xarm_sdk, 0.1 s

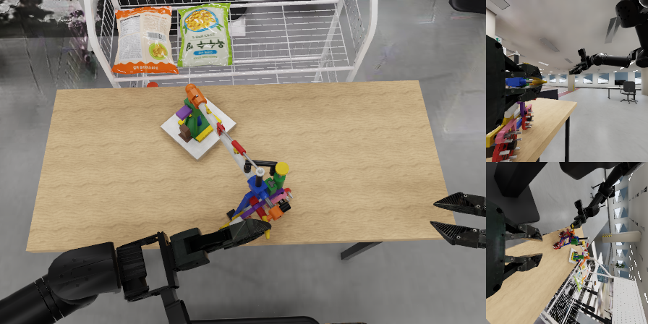R 303 -332 232, 35 79 -50, 91 -40 1, 30. L 304 -34 175, 27 -96 2, -1 -2 -100, 8. Camera 157 10 846, 38 -2 -92, -3 -100 0
right.set_servo_cartesian([303.3, -332.0, 232.2, 179.4, -60.0, 66.7])
right.set_gripper_position(274)
left.set_servo_cartesian([303.7, -34.3, 174.8, -88.9, -0.7, -164.1])
left.set_gripper_position(70)

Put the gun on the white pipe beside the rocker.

right.set_servo_cartesian([303.2, -332.0, 232.1, 179.4, -59.9, 66.7])
right.set_gripper_position(276)
left.set_servo_cartesian([308.9, -30.9, 174.6, -88.9, -0.5, -164.0])
left.set_gripper_position(0)
